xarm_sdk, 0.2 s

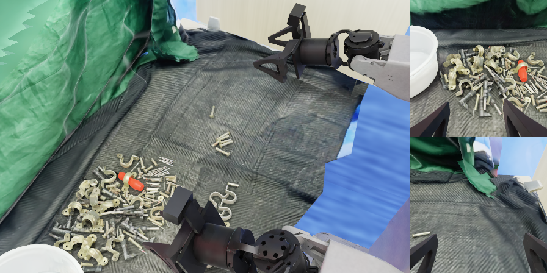R 454 -258 123, 94 -3 -34, -2 -100 3, 89. L 463 224 113, 91 -1 -41, -1 -100 1, 54. Camera 282 434 684, 27 -57 -78, -91 -43 0
right.set_servo_cartesian([454.2, -258.4, 122.6, 174.7, -70.0, 4.0])
right.set_gripper_position(843)
left.set_servo_cartesian([463.0, 224.3, 113.4, 179.2, -66.0, 0.2])
left.set_gripper_position(508)

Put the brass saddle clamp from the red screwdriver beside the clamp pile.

right.set_servo_cartesian([455.2, -259.6, 125.6, 174.7, -70.0, 4.0])
left.set_servo_cartesian([488.8, 207.5, 105.7, 179.9, -62.8, 0.0])
left.set_gripper_position(528)
